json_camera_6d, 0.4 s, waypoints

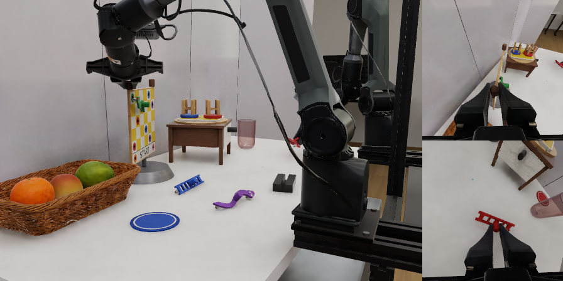R 281 -4 1246, -69 71 12, -40 -52 76, 12. L -193 -137 917, -7 33 94, 100 -1 8, 16. Camera 282, 0 -98 -18
{"right": {"position": [0.281, -0.004, 1.246], "rotation": [-0.604, -0.471, -0.643, -0.400, -0.518, 0.756], "gripper": 0.012}, "left": {"position": [-0.193, -0.137, 0.917], "rotation": [-0.042, -0.943, 0.330, 0.996, -0.015, 0.083], "gripper": 0.016}}

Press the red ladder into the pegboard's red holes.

{"right": {"position": [0.283, -0.006, 1.251], "rotation": [-0.610, -0.447, -0.655, -0.408, -0.531, 0.743], "gripper": 0.000}, "left": {"position": [-0.193, -0.137, 0.917], "rotation": [-0.042, -0.943, 0.330, 0.996, -0.015, 0.085], "gripper": 0.000}}
